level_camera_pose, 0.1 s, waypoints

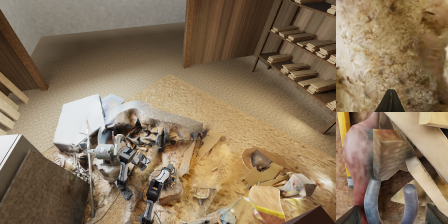R -18 1624 638, -5 100 0, 99 5 -17, 58. L -256 1746 854, 26 94 22, 64 0 -77, 0. Camera 1662, 0 72 70, 100 0 0
R495906409495600500599505483058 L436936464526594522564500423000

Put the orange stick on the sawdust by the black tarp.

R495908409495600500598505482053 L436937464526594522564500423000
